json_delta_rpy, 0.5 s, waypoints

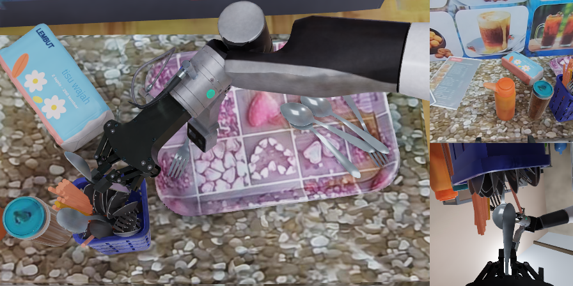R 359 136 272, -40 90 -14, -91 -38 18, 9. L 259 442 258, 76 -28 -58, -36 -93 -2, 69. Camera 178 53 959, 25 -9 -97, -35 -94 0

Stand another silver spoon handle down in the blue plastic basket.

{"right": {"position": {"x": -5.1, "y": 39.7, "z": 11.2}, "rotation": {"roll": 10.6, "pitch": 5.5, "yaw": 0.5}, "grip": 0.00}}
